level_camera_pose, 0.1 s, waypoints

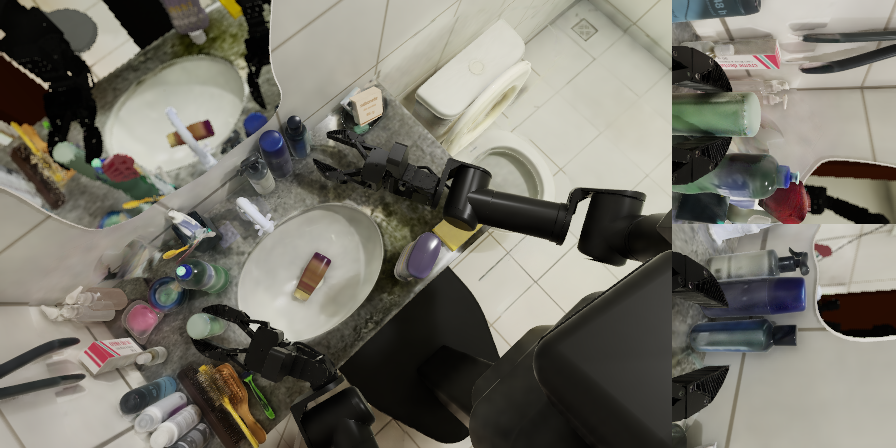R -26 838 348, -90 13 42, 43 0 90, 65. L -255 784 -39, -94 7 34, 34 0 94, 45. Camera 912, 0 98 20, 100 0 0
R494710337410513542543500590065 L436696240406507534534500594045

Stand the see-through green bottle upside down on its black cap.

R494709337410513542543500591066 L437699240406507534534500594000
